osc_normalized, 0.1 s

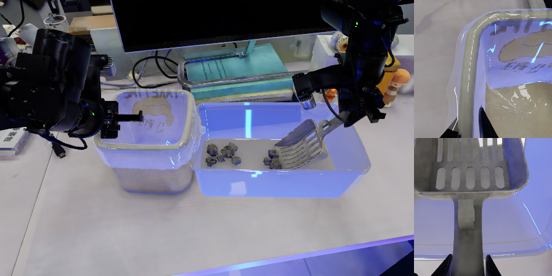R 362 -260 137, 2 -11 -99, 99 -12 3, 21. L 393 179 131, 66 -8 -75, -12 -99 0, 10. Camera 4 18 473, 70 -4 -71, -8 -100 -2

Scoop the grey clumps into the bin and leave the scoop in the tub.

[0.007, 0.066, -0.010, 0.026, -0.006, -0.009, 1.00, 0.000, 0.000, 0.000, 0.000, 0.000, 0.000, 1.00]
